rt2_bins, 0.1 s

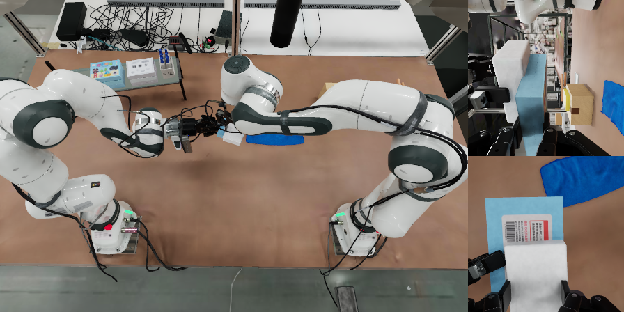R 285 9 300, 1 0 -100, -33 -94 0, 59. L 329 52 264, 9 -100 0, -1 0 -100, 27. Camera -204 25 1159, 40 -2 -91, 1 -100 2

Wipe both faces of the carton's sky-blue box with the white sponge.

0 126 129 128 128 128 128 198 128 128 128 128 128 128 255
